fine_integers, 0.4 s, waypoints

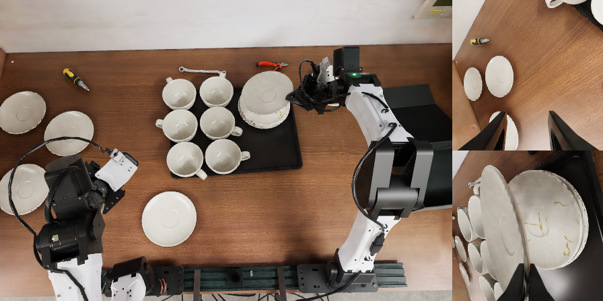R 482 -157 133, 32 60 -73, -26 -68 -68, 4. L 237 309 240, 64 17 -75, -49 -66 -57, 36. Camera 31 24 920, 35 1 -94, -2 -100 -1
48172,-15724,13347,-23581,4723,-2776,361,23740,30945,24038,-24018,9821,-7889,3607

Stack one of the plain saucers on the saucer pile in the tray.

48524,-15320,13759,-23297,4597,-2737,0,23753,30945,24051,-24005,9816,-7905,3592
